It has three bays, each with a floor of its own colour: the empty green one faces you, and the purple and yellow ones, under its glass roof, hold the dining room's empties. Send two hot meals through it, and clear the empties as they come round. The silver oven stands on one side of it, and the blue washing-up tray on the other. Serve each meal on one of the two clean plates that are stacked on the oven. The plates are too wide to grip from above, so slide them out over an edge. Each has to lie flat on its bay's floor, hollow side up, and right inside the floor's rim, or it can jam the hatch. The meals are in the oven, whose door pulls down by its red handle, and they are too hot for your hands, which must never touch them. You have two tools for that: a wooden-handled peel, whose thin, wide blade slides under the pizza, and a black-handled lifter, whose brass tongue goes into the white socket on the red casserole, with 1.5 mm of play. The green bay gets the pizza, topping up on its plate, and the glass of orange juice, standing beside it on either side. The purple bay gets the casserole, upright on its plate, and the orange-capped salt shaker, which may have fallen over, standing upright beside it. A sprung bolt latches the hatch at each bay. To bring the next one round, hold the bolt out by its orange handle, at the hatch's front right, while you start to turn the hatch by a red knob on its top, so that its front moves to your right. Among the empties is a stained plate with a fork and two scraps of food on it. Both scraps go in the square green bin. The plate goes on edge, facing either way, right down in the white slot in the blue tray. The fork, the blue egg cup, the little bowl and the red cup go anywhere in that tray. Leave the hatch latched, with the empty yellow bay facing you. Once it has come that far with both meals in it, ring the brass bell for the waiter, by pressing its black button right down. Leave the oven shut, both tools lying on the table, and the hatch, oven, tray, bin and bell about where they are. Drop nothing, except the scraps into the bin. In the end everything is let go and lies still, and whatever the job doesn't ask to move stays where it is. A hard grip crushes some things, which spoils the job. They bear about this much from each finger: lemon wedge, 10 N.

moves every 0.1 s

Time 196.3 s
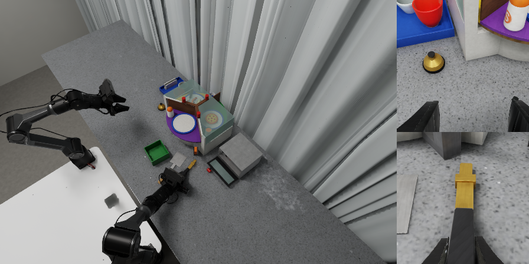C558 R486760352552544573582498442014 L418711424572561533543497410049

R502495501502501500487
R501496501
R500497501
R500497500
R500498500
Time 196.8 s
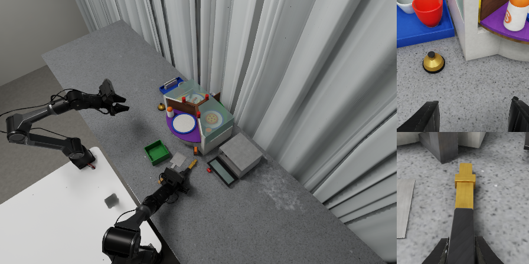C558 R486760352553543573581499442014 L418711424572561533543497410049

hold
hold
hold
hold
hold
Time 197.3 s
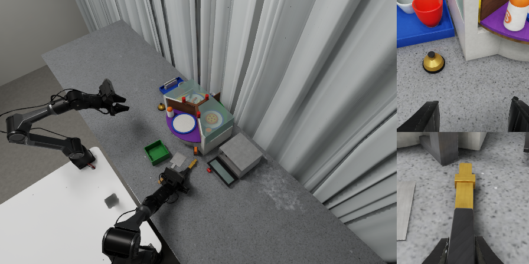C558 R486759352553543573581499442014 L418711424572561533543497410049

hold
hold
R501490500
R503480499
R520472495501504500490
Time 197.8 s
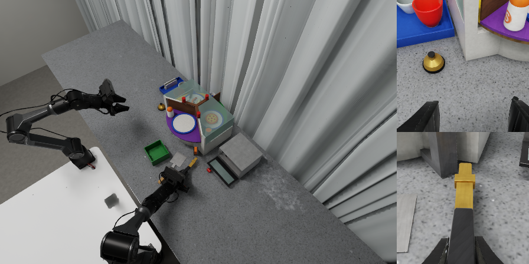C558 R487755352554541574581500441014 L418711424572561533543497410049

R536472491503507500490
R543481488502509500490
R542488489500508500490
R537494491499507501490
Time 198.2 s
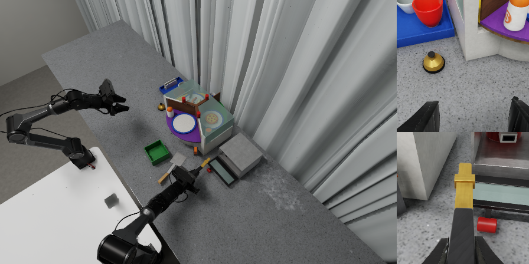C558 R501747348562537569574501433014 L418711424572561533543497410049

R538498495498506502490
R537504498497505502490
R533506500496504503490
R521506501497502503490
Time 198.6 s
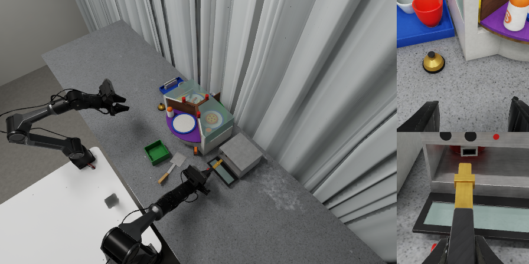C558 R513746346566539564569500428014 L418711424572561533543497410049

R516505505498501502490
R513504509
R513502511
R509501508
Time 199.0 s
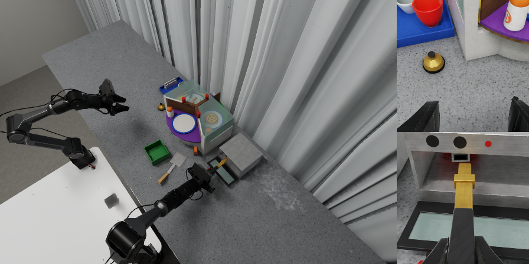C558 R518747349567540563569499427014 L418711424572561533543497410049

R507502507
R505504507
R505504507499500502490
R506504507
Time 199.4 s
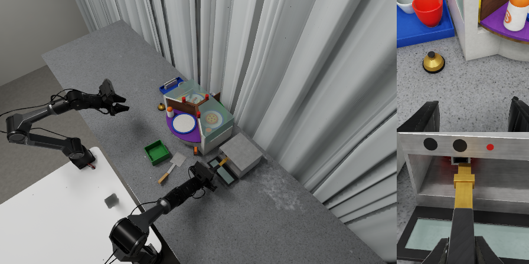C558 R520748351566541563569499428014 L418711424572561533543497410049

R506503507
R505503506499500502490
R503502505
R501501503
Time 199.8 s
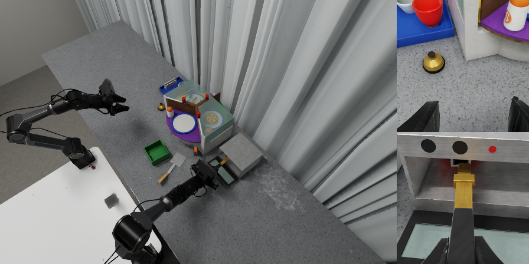C558 R521748352566542562569499428014 L418711424572561533543497410049

hold
hold
hold
R501502501499499502490
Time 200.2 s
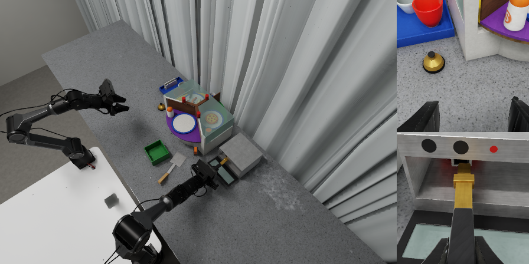C558 R522749353566542562569499428014 L418711424572561533543497410049

R502505502498497502490
R503506502498497502490
R503504504
R504501506
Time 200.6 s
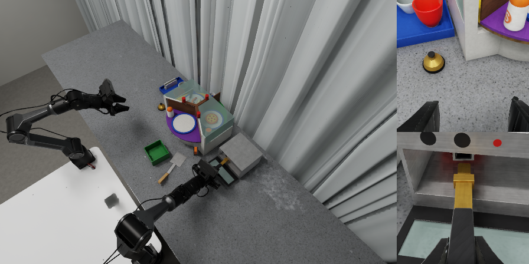C558 R523750353563545563571499430014 L418711424572561533543497410049

R505500506
R503499503
hold
hold
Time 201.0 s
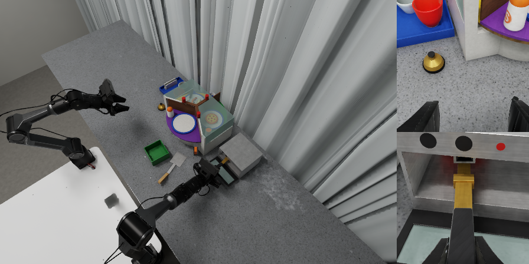C558 R524750355563545563571499430013 L418711424572561533543497410049

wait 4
R501498501
R502498502
R502498502
R502500501
hold
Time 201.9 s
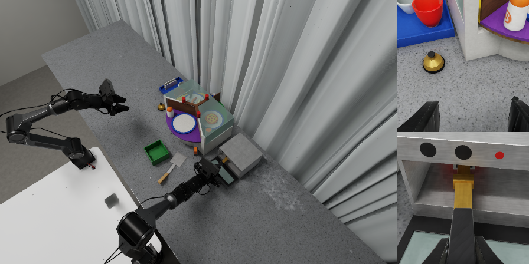C558 R524749355563544564571499430013 L418711424572561533543497410049

R500502500
hold
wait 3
R502500503
R504500505
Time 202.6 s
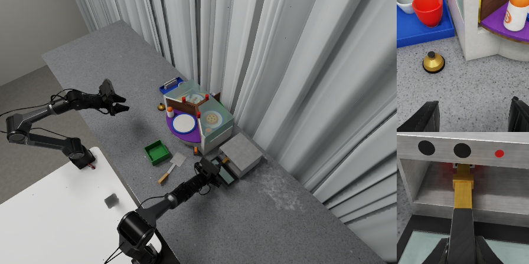C558 R525750355563545563571499430013 L418711424572561533543497410049

R504500504
R504500504
R505500504
R504499503
